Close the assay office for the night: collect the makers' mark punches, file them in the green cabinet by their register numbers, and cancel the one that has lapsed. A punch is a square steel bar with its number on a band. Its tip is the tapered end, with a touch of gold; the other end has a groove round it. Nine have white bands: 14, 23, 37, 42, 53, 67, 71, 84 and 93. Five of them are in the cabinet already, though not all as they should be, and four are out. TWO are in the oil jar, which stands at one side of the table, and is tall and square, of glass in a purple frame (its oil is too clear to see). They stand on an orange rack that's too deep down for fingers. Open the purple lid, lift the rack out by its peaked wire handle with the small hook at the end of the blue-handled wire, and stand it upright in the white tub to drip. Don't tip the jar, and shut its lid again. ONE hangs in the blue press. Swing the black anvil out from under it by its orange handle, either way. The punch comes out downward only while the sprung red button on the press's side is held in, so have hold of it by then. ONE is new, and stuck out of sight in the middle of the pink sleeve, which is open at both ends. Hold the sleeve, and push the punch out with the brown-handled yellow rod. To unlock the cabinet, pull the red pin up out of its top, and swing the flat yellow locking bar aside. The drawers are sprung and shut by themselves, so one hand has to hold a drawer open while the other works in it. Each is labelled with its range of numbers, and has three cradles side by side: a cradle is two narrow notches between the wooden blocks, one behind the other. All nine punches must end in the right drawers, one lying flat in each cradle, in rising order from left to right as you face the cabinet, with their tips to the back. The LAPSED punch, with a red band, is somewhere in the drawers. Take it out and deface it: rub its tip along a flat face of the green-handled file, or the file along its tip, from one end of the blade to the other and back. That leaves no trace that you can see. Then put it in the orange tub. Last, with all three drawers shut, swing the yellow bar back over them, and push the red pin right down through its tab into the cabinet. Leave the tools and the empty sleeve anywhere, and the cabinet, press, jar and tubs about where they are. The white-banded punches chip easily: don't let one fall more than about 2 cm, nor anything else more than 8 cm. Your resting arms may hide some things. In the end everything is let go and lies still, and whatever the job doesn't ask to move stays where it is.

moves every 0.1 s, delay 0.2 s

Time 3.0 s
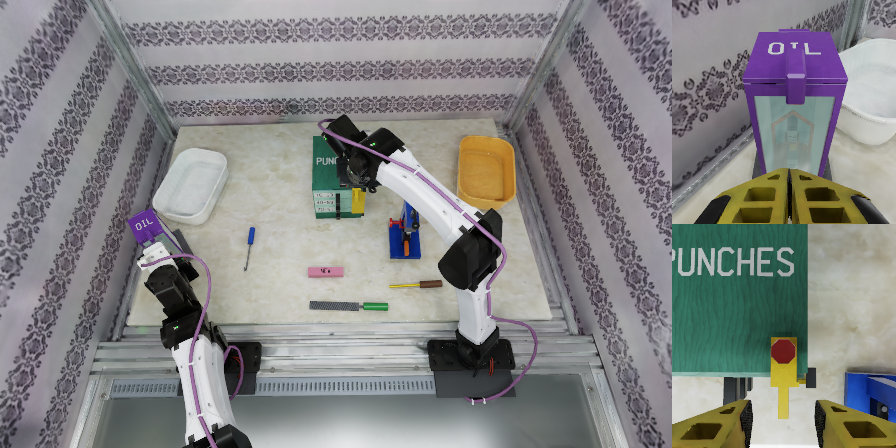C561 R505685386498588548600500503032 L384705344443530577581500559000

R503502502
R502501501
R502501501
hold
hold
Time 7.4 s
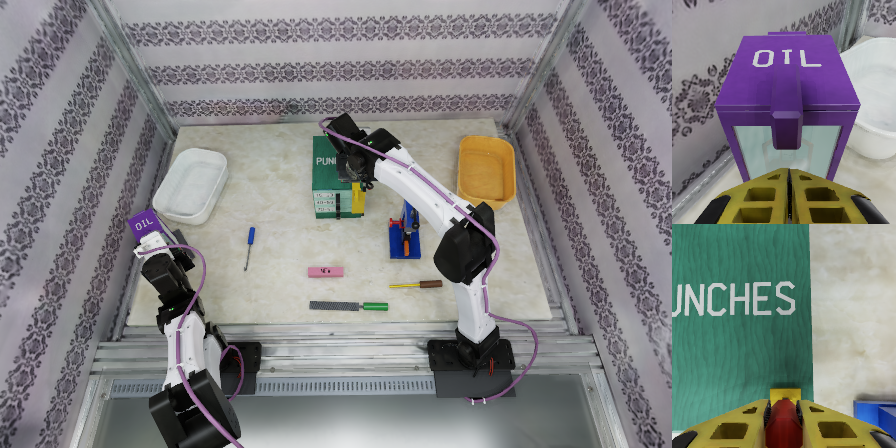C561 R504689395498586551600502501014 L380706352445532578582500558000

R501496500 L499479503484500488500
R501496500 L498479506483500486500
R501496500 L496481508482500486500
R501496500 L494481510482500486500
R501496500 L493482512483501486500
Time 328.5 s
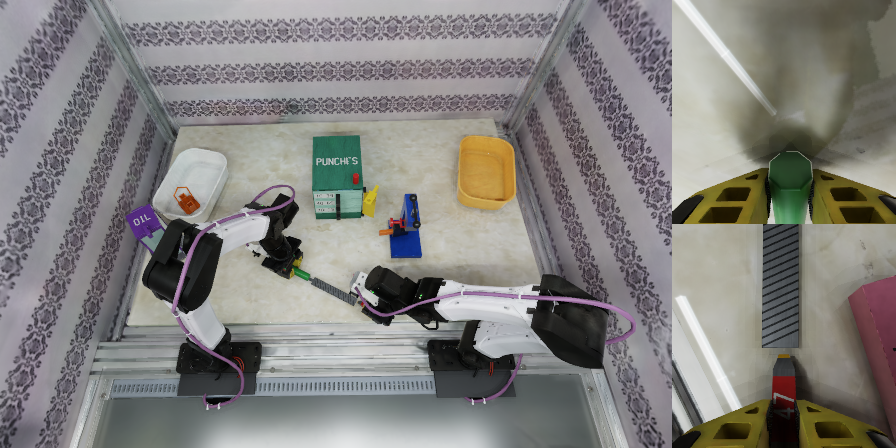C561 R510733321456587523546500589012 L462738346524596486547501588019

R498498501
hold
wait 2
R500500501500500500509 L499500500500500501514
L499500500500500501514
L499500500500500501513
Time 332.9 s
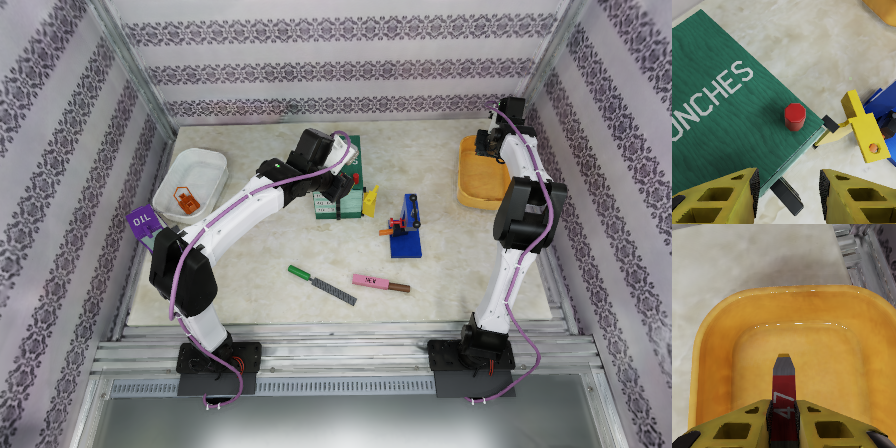C561 R603714432514581557597499477012 L497686386547572551573500431032

R502539510503500503500
R500544506501499503500
R499545502499499504500
R499541501498499504500
R499535499498499504500
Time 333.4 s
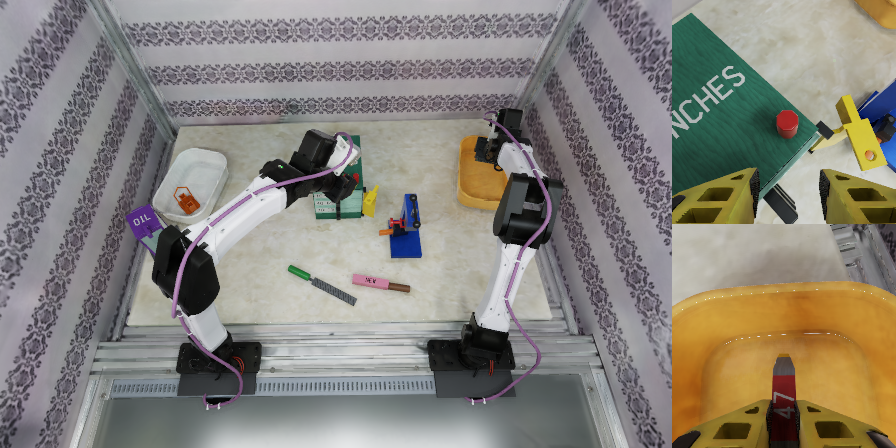C561 R606724435515579560597500475012 L499687386549572550572500430032

R499531498498500503500
R499531496498500503500
R499531495497500503500
R498528493496500502500
R498523492496499501500
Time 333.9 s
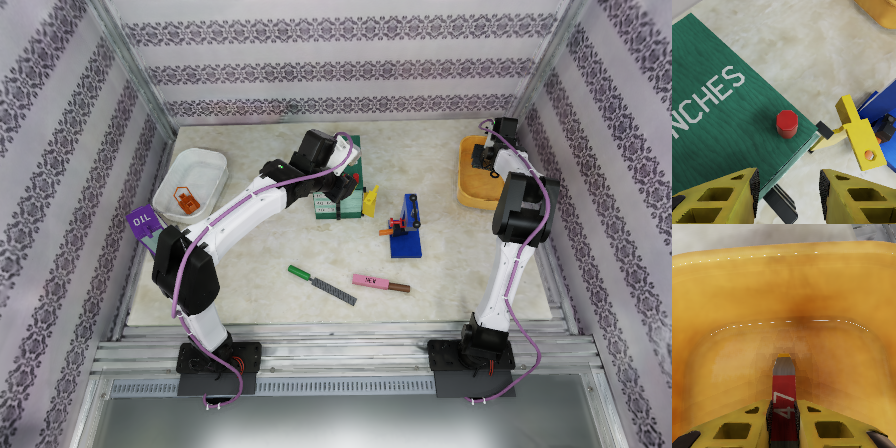C561 R605730435515579560597500476012 L499687386549572550572499430032

R498521493496499501500
R498518495496499501500
R498513497
R499513497
R499513497
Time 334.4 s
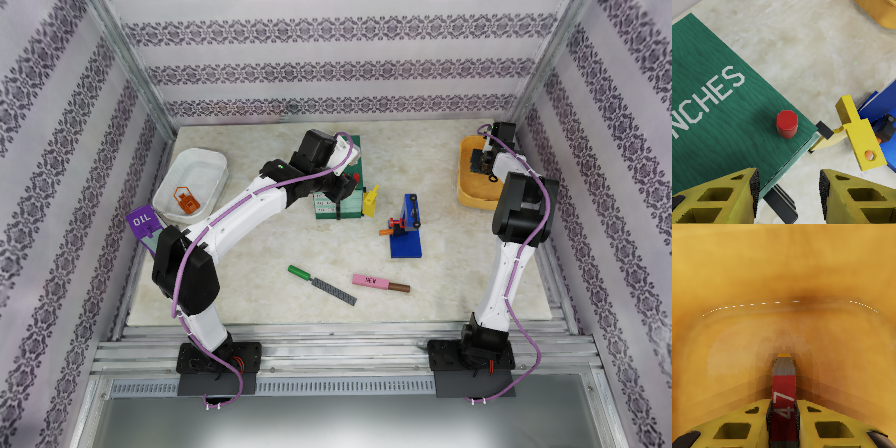C561 R605733433514580558597500476012 L499687386549572550572500430032

R499513497
R499513497
R498513497
R498513498
R498512497
R499512496497500501500
R499512495496500501500
R498511494496500501500
R498511494496500501500
R498511494496500501500
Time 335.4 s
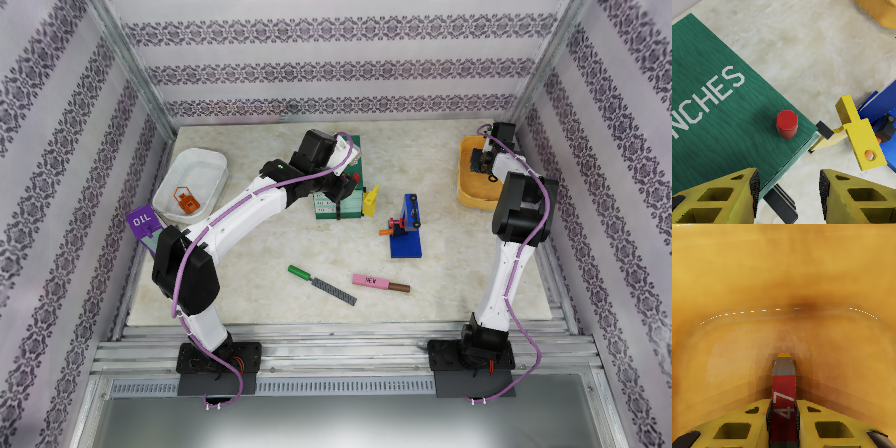C561 R605733434515579559597500476012 L499687386549572550572500430032

R499513494496500501500
R499516494496500501500
R499518495496500501500
R498521494496500501500
R497522493496500501500
R497521492495500501500
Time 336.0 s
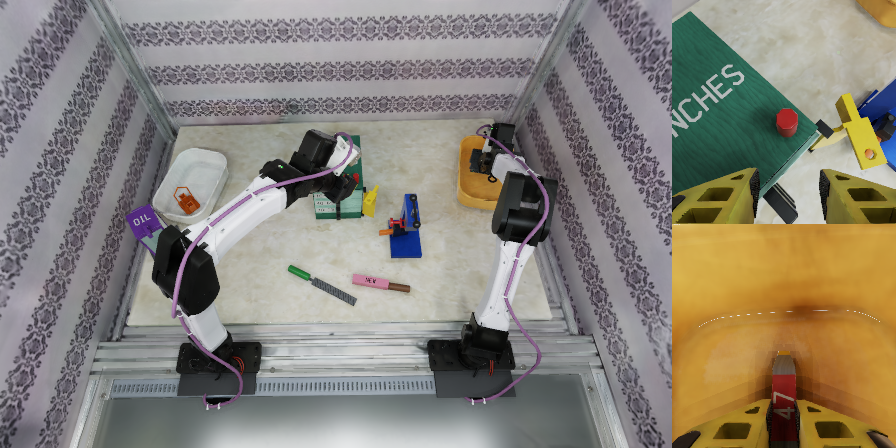C561 R605735435515579560597500476012 L498687386549572550572500430032

R497522490494500502500
R498521488494500502500
R498521487493500502500
R497521487493500502500
R496521487493500502500
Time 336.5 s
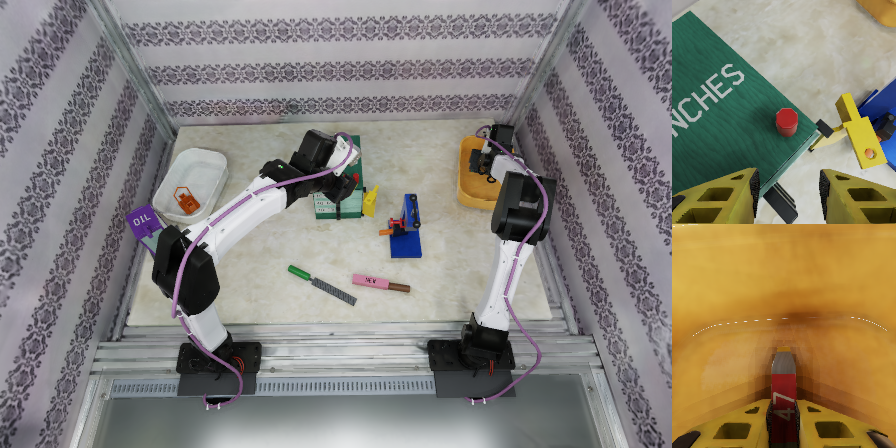C561 R606735436515577561597500476012 L498687386549572550572500430032

R496520487493500502500
R496520486493500502500
R496520486493500502500
R497520486493500502500
R497513489492500502490
R497506492490500502490
R498500497491500502490
R499494501493500502490
R499496497495500501515
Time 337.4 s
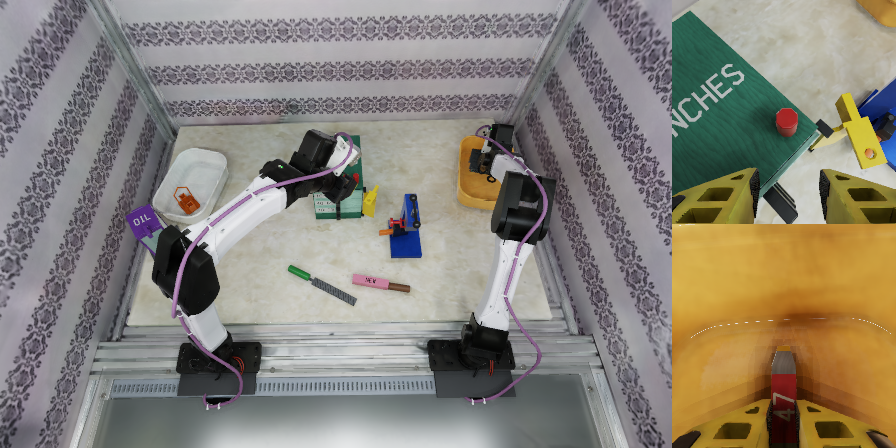C561 R606735436515578560597500476012 L498687386549572550572500430032

R499496496496500501515
R500496496497500501512
R501492499
R500492499
R500492500
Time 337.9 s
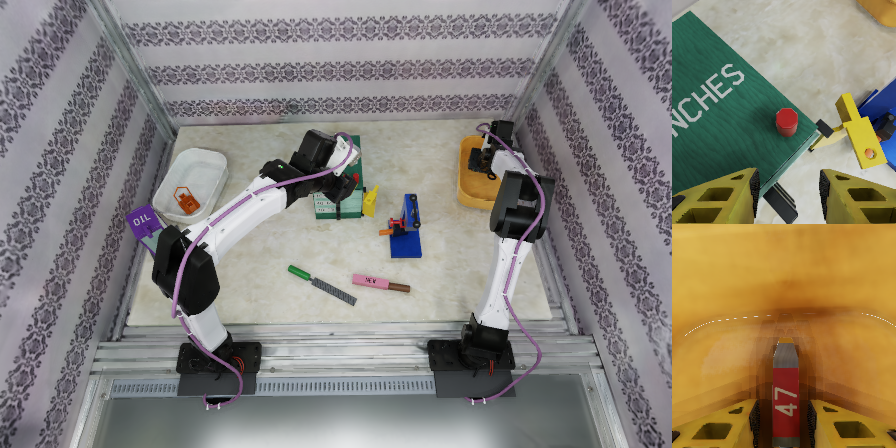C561 R605737436513582556597500476025 L498687386549572550572500430032

R500479500501501500500 L506504506500499499500
R501466502503501499500 L511509512500497498500
R500457500503501499500 L517514518501497497500
R500447499503500499500 L523519524501496497500
R500434499504500499500 L524520524501497497500
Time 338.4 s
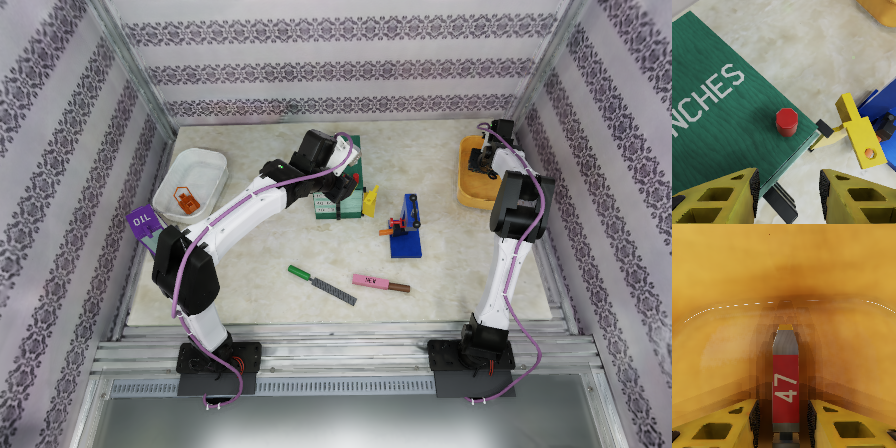C561 R605737434512585552597500476025 L499688386549572550572499430032

R501421500506500499500 L523516522502498497500
R499404494509501498509 L520510518503499498500
R497393486510501498509 L519507517504501499500
R495389480511500497509 L517505515504500499500
R495391478511500497500 L514505512503500499500
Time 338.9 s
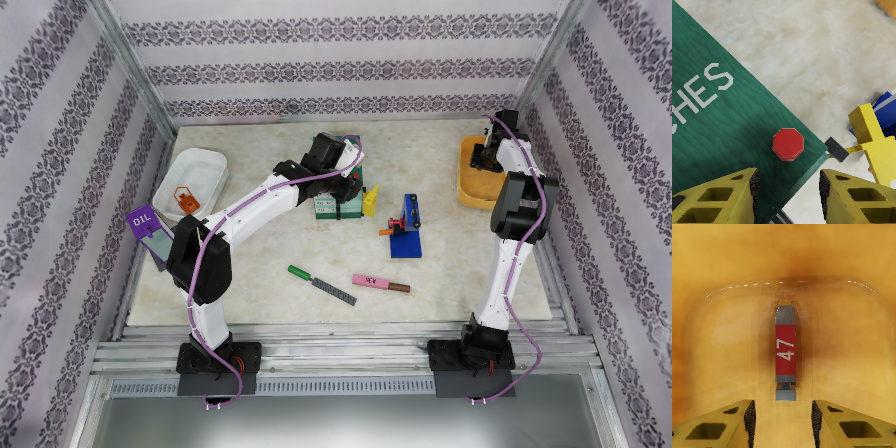C561 R604727429511589545597500476031 L502695390548573548572498431032

R498414488513500497500 L512504510503500499500
R501436499513500497500 L511502510503500498500
R502456504512501497500 L511503510503500498500
R502464506511500498500 L511503510503500499500
R502464506511500498500 L510503508
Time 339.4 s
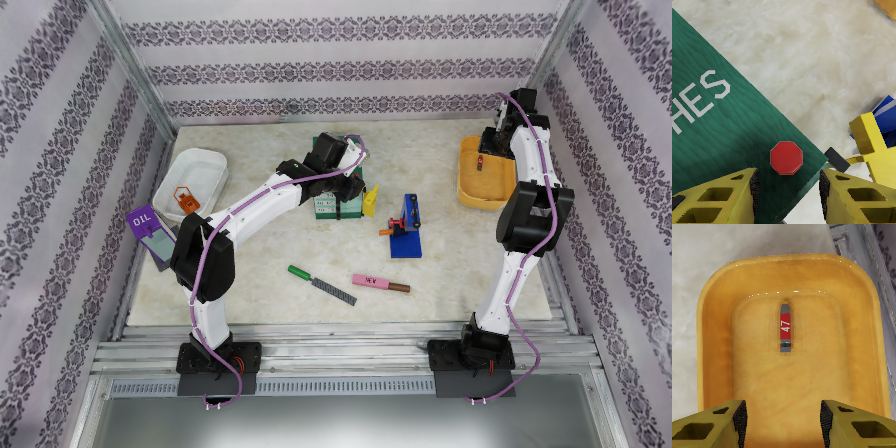C561 R602705423512587549597500476038 L504696391548573549572499431032

R502464506511500498500 L507501505
R501464506511500497500 L503499503
R501464506511500497500 L500498502
R501465506510500497500 L499499501
R502468506510500498500
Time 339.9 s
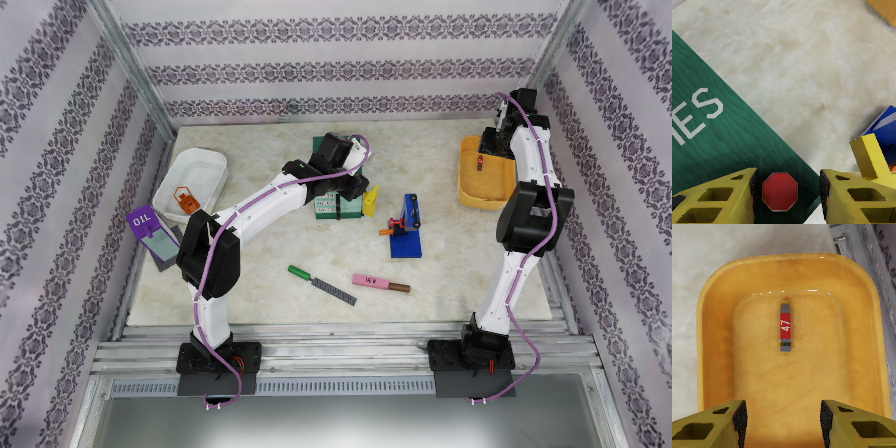C561 R602704423512587549597500476038 L507697393548572550572500431032

R502478506507500498500
R502490506504500499500
R501500504
R501502503
R500502503
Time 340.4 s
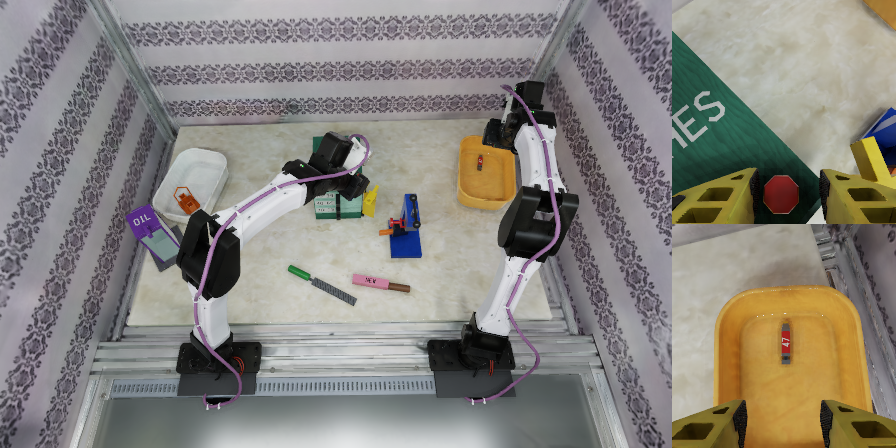C561 R602696424513582556597501476038 L507696394549571551572500431032

R500502502
R500503502
R501505501
R500506501
R500506500
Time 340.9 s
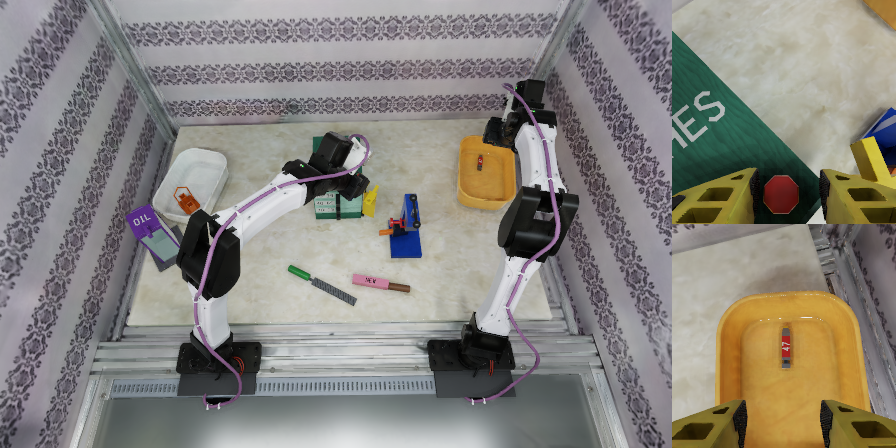C561 R603694425513581557597501476038 L507696394549571551572500431032

R500506500
R500507500
R500507500
R500507500
R500506500
R500503500
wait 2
L500501500500500500468
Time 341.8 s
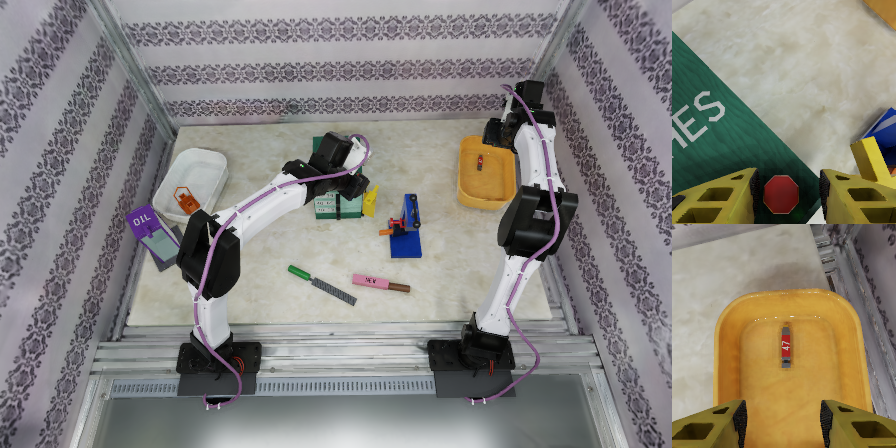C561 R603696425513582556597501476038 L507696394549571551572500431032

L500500500500500500468
L501501498499501499487
L501501498499501499487
L501500498499501499487
L498493494498501500490
L495486490
L494482490497500501490
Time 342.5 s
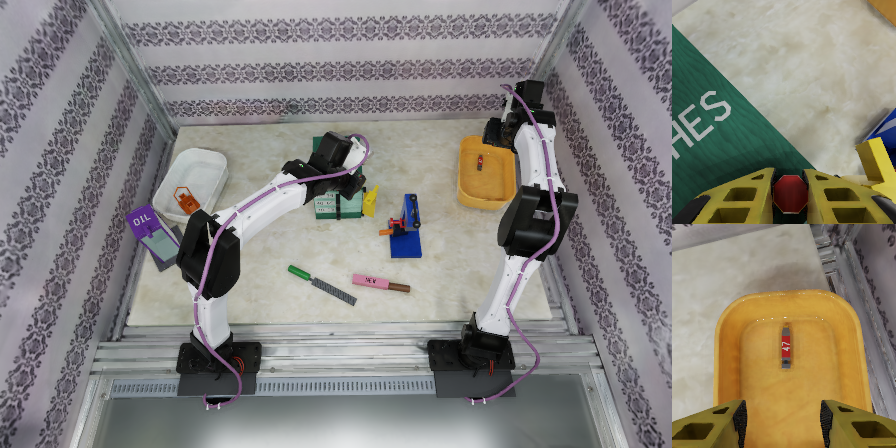C561 R603696425513582556597501476038 L506696394548571551573501431014

L493478489497500502490
L493473489
L493473488498501501490
L496476492500501499490
L500477497503501497490
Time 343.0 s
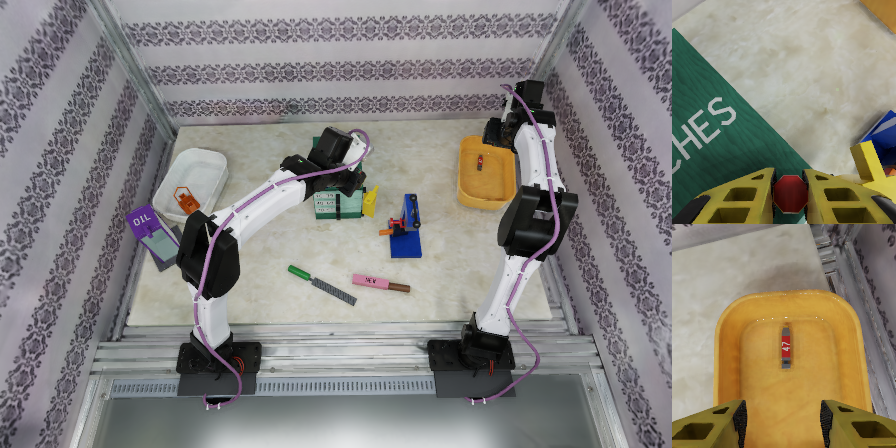C561 R603696425513582556597501476038 L506692394547572551573501431014

L501477499504500496490
L501477499504500496490
L501477499504500496490
L500477499504500496490
L501477499504501497490
L501478499504501497490
L501483499503500497490
L500491499
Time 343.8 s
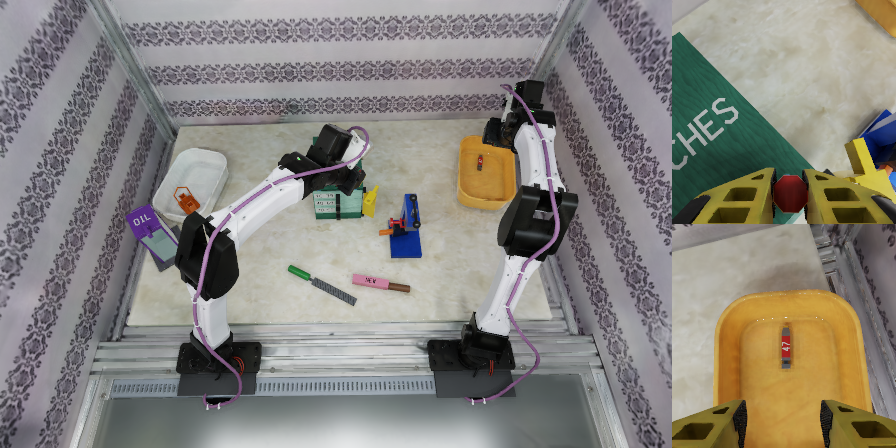C561 R603696425513582556597501476038 L506690393548572551573501431014

hold
L501503500
L501504500
L501504500
L501504500
L501504500
L501504500
L501503500
L501503500
L501503500
L501503500
L501503500
L501503501
L500503501
L500503501
L500503501
L500503501
L509509498497500502490
L518516496495499504490
L525516493495499505490
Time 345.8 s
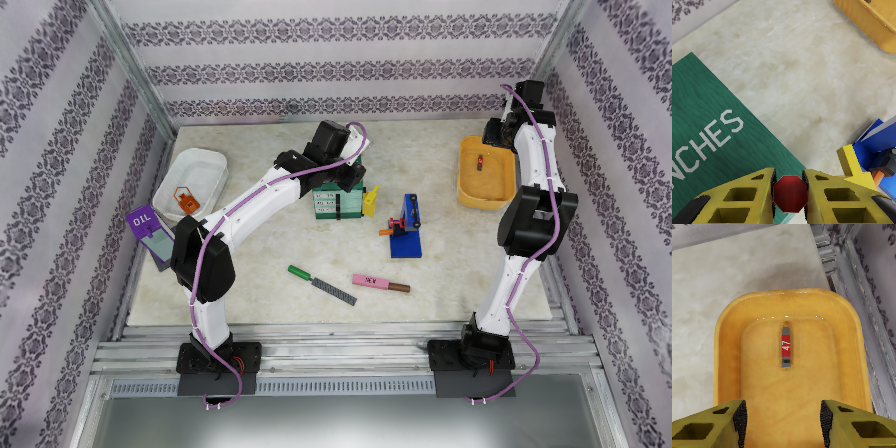C561 R603696425513582556597501476038 L506685393550569553573500431014

L524517489494498507490
L514519493497497505490
L506521500500497502490
L500524505502497501490
L499528507502497501490
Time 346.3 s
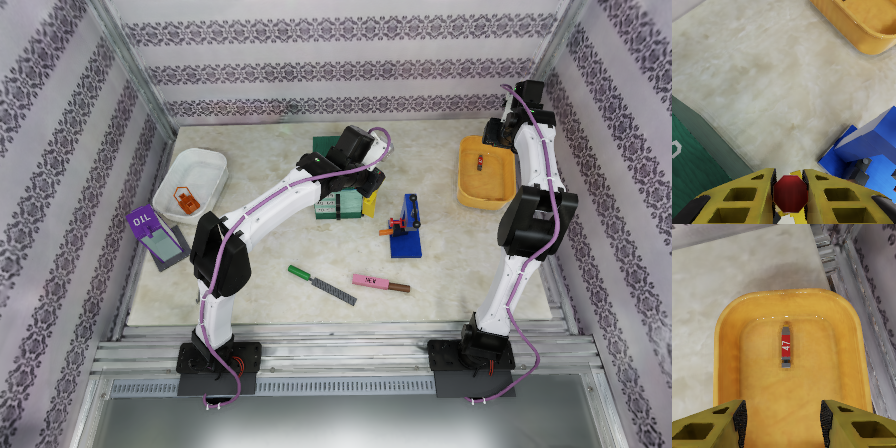C561 R603696425513582556597501476038 L517688390551571549570498429014

L499523504502497501490
L497528499500497503490
L495525491499497504490
L496515487499497504490
L495507484500498503490
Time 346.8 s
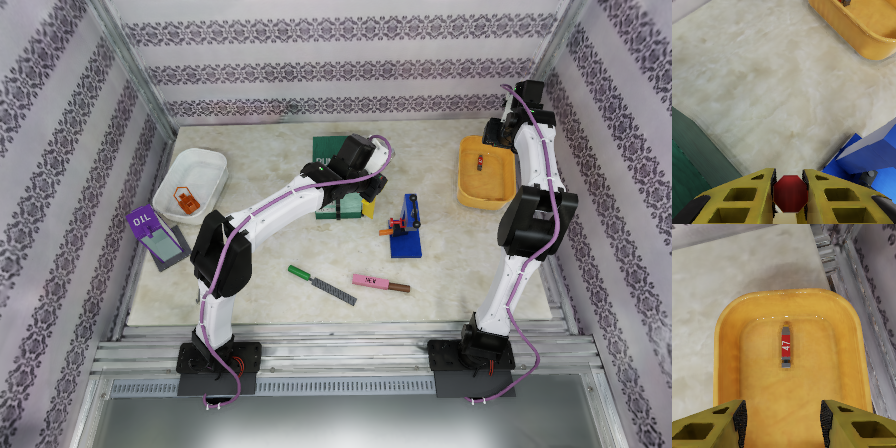C561 R603696425513582556597501476038 L519693391553568551571498430014

L490508479498499504490
L485508478498500504490
L482508480498500504490
L478508484498501504490
L474509488497501504490
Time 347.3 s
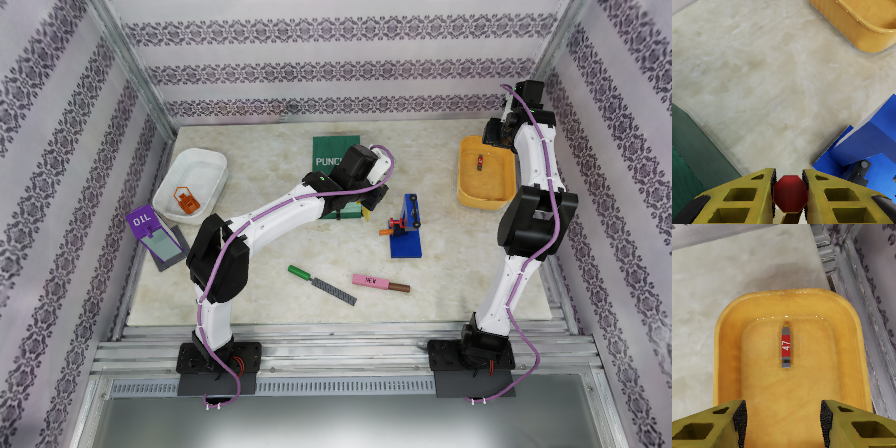C561 R603696425513582556597501476038 L519695386552567552571499430014

L473509491497501504490
L473509493497502504490
L473510498497502505490
L472512502497502506490
L474515506496501507490
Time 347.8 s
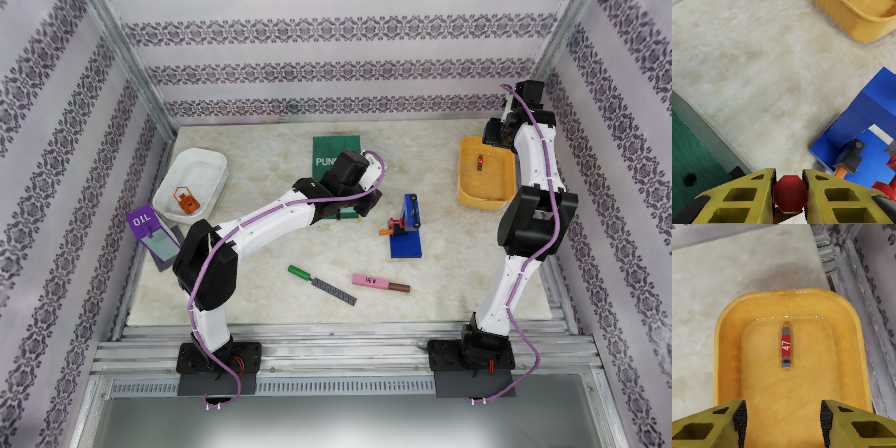C561 R603696425513582556597501476038 L515695382554568551570498429014

L476516507495501508490
L482513507496501507490
L483511511497500507490
L485509515498499506490
L485507518499498505490
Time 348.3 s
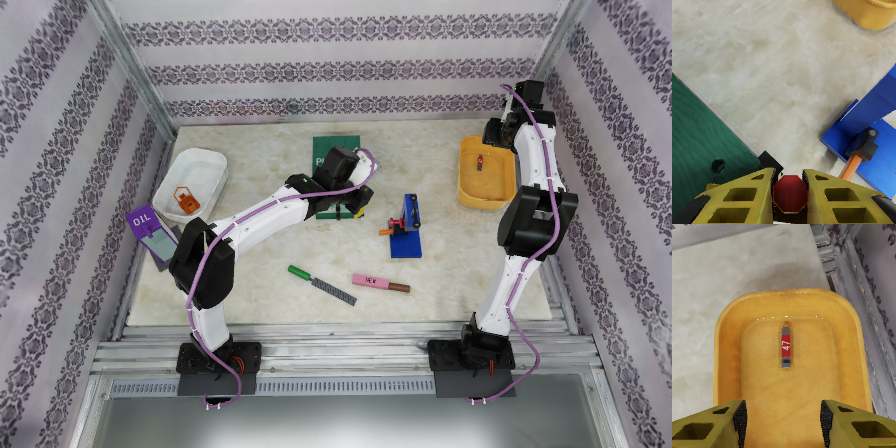C561 R603696425513582556597501476038 L511697384553570548569497428014

L486508516499498505490
L486508515500498505490
L487499508501496505490
L489490501502494504490
L490486497502494505490
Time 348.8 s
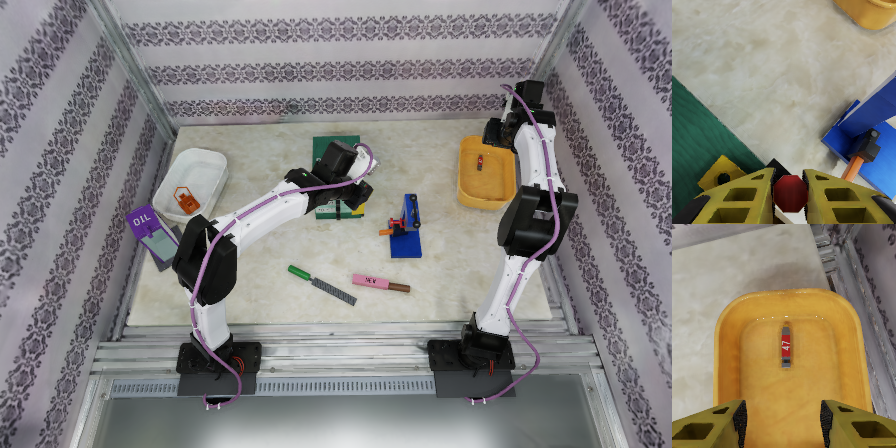C561 R603696425513582556597501476038 L511696386554571546568495427014

L491484493502494505490
L489478493501495505490
L490473492501497504490
L488467495501499503490
L487467497501500502490
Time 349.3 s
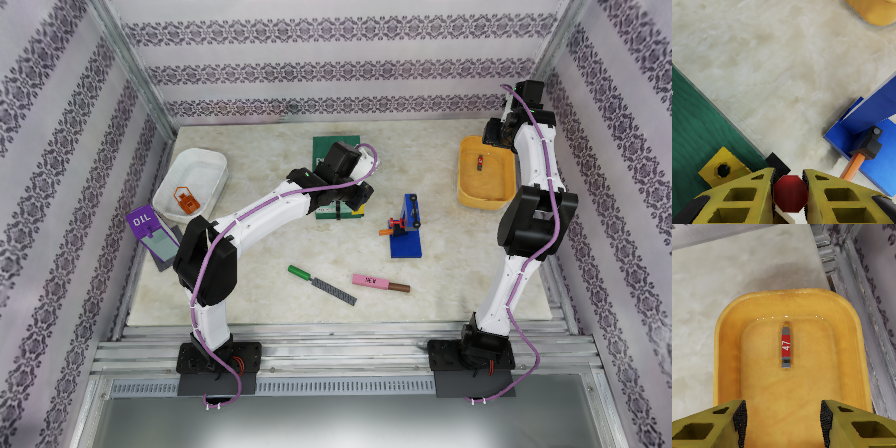C561 R603696425513582556597501476038 L511695385550573547570498429014

L482475504501501501490
L478482510503501500490
L474485513502499501490
L471483514502497501490
L478484508502498501490
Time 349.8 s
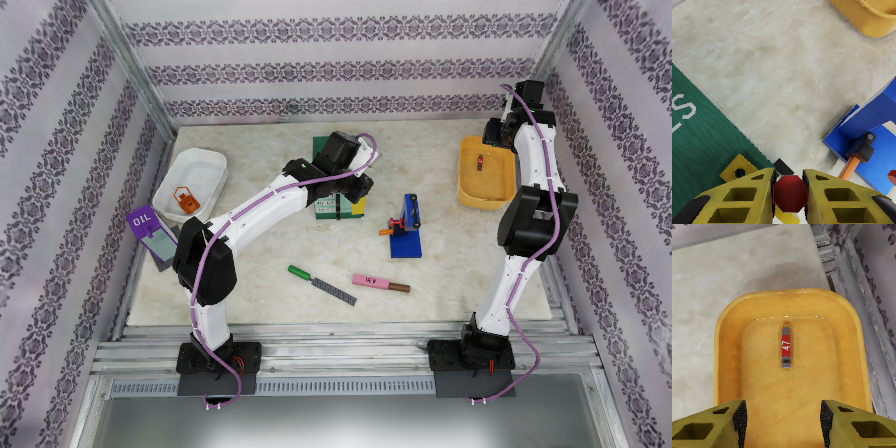C561 R603696425513582556597501476038 L509689387550572548570498429014

L485483501
L490484498
L491484497
L491484497
L491484497
L492485498
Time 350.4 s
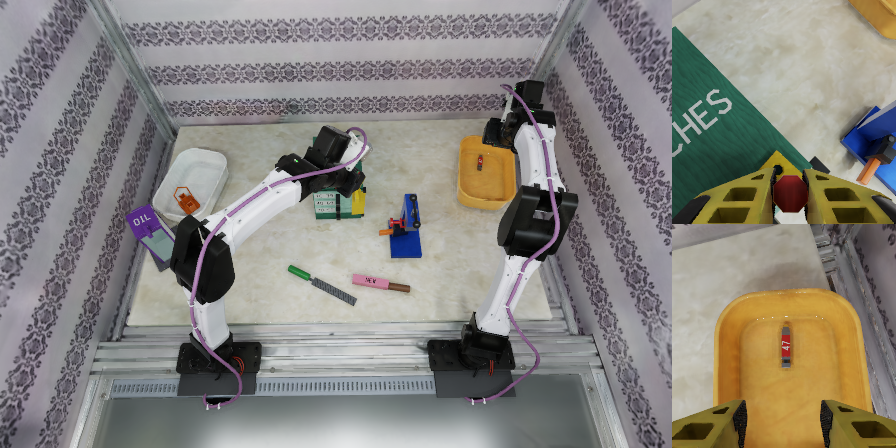C561 R603696425513582556597501476038 L505689390548572549573498431014

L493488499
L496495500
L499501500
L500505500
L501504500
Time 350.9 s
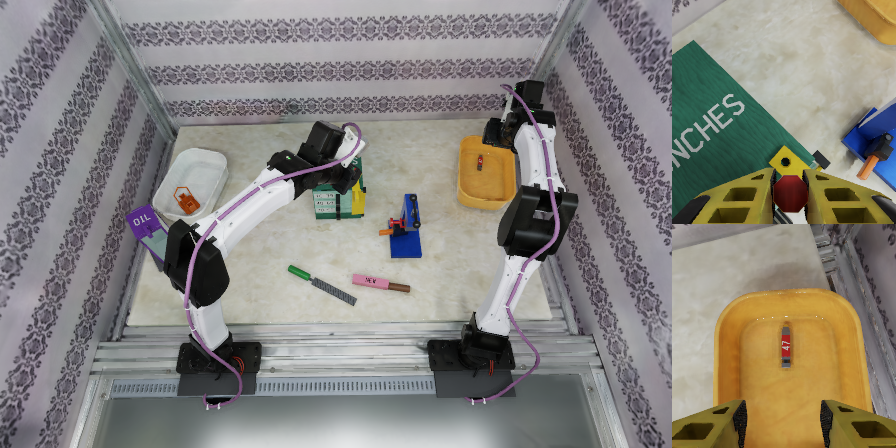C561 R603696425513582556597501476038 L503684390549571551572500431014

L501504501
L501504501
L501503501
L501503501
L501503501
L501503501
L501503501
L501503501
L501503501
L501503501
L501503501
L501503501
L501503501
L508502495500498500490
L515502489500496501490
L520501485501495501490
L524501481501495501490
L518505488502496499490
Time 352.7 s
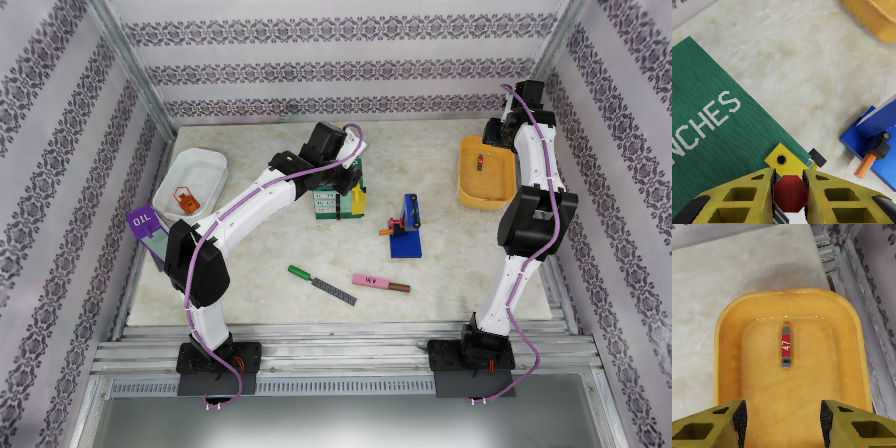C561 R603696425513582556597501476038 L504684388549571550572499431014

L510510497503497498490
L503516504503498498490
L500523505503500499490
L498522504
L498519503503500499490
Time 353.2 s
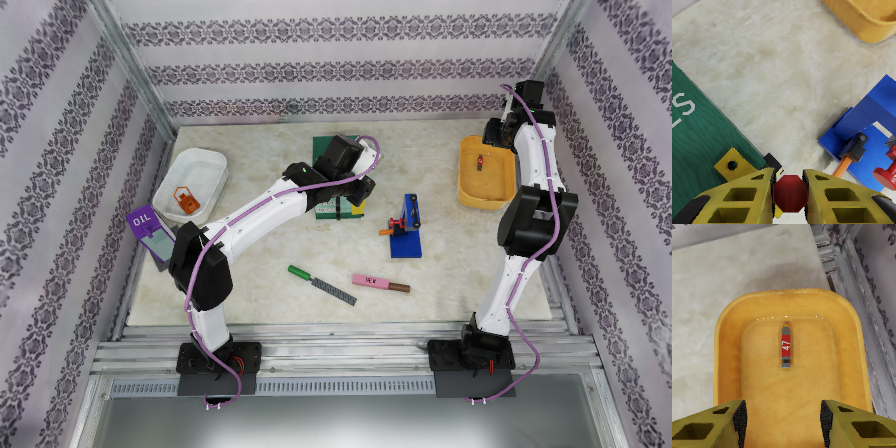C561 R603696425513582556597501476038 L511688383550571550572499430014

L493516503502500500490
L490512504501500500490
L489511507500500502490
L491510508499501503490
L493509509499501503490
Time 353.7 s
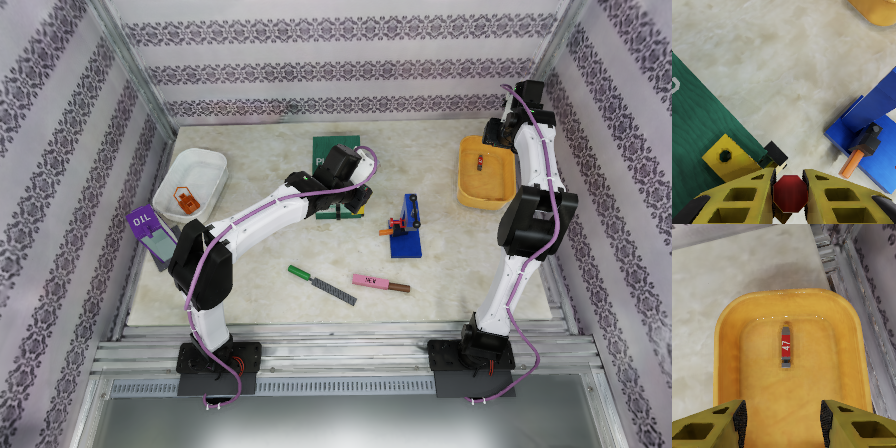C561 R603696425513582556597501476038 L510695383549572550572499431014

L493509512498500503490
L492508514499499503490
L492506515500499503490
L491503515501498503490
L491502515502497503490
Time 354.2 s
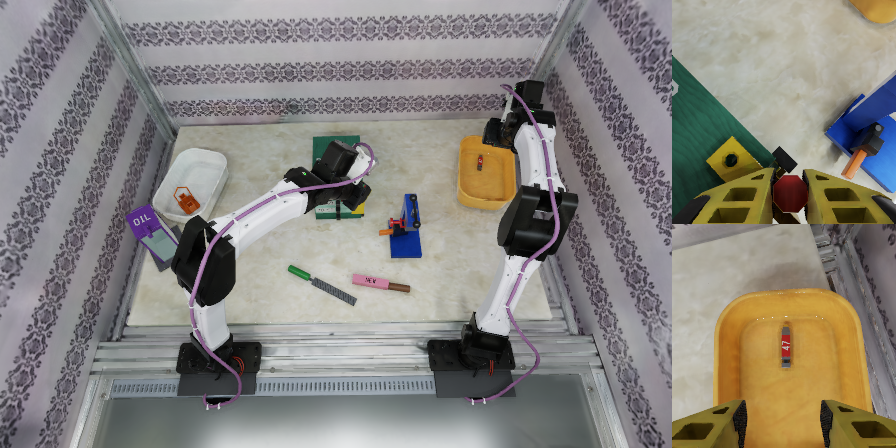C561 R603696425513582556597501476038 L509696385551573546570496429014

L492492509504495502490
L494482504506493502490
L494480500506492502490
L495477496506492502490
L493471495505494502490
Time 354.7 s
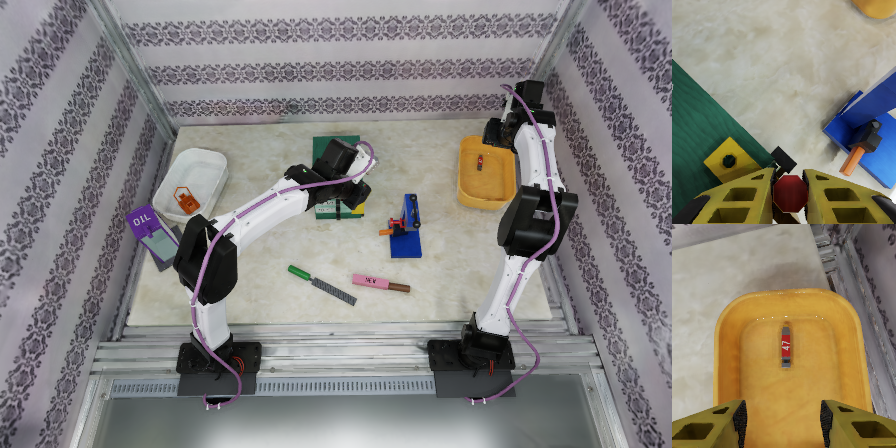C561 R603696425513582556597501476038 L509697385550574544570495428014

L493465493504496502490
L492461494503498501490
L491463495502500500490
L486473500502501500490
L482482507503501499490
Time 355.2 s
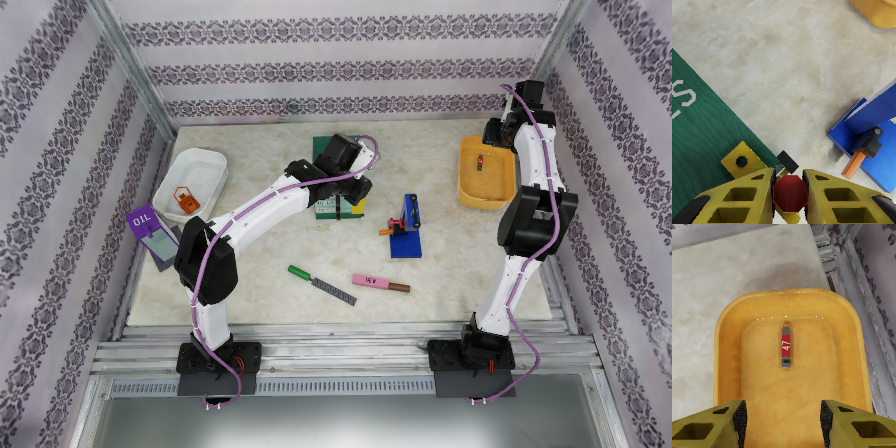C561 R603696425513582556597501476038 L509691386547574548572498431014

L479487510503501499490
L478487513504500498490
L485487506504500498490
L493487500504501499490
L498487496504502498490
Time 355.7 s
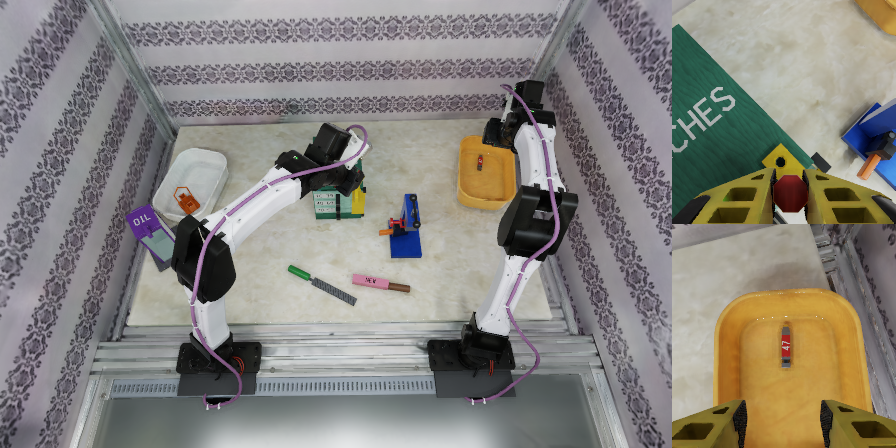C561 R603696425513582556597501476038 L504688391547574549573499432014

L499487495504502498490
L499487495503502498490
L498487495504502498490
L498488496503501499490
L499491497503501499490
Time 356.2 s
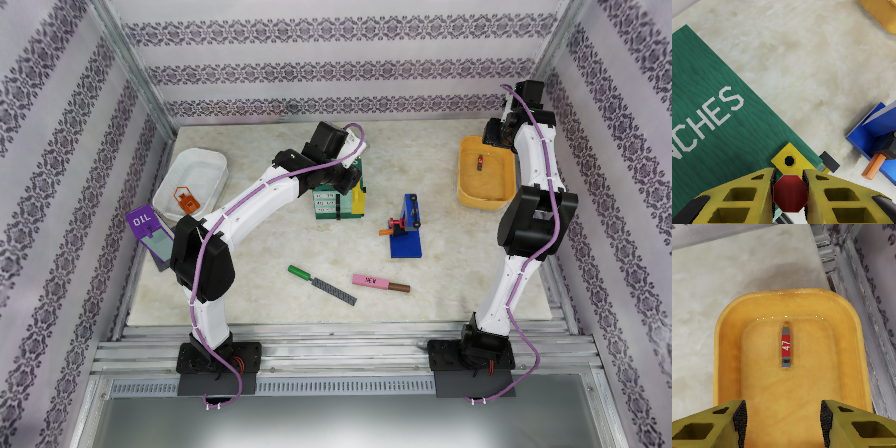C561 R603696425513582556597501476038 L503688391547573549573499431014

L501495500
hold
L500503500
L500503500
L500503500
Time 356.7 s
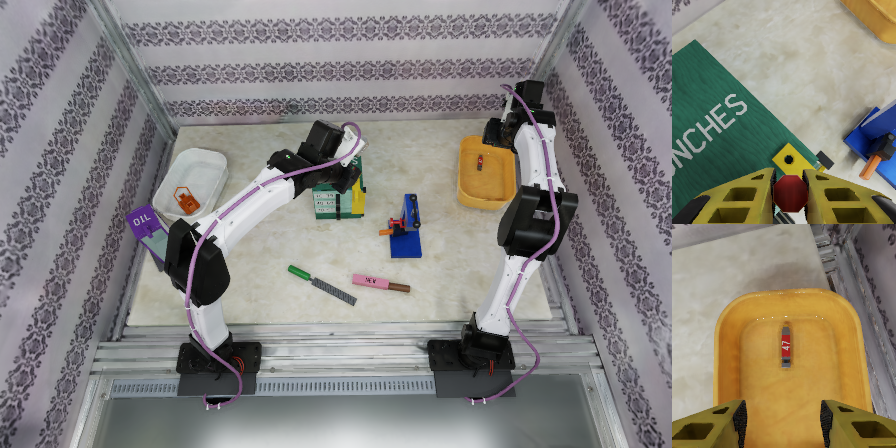C561 R603696425513582556597501476038 L503684390549571551572500431014

L500502500
hold
L500502501
L500502500
L500502501
L500502501
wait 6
L508504505501500499490
L516506509503500498490
L516511510
L513518509501500500490
L508516505499500501490
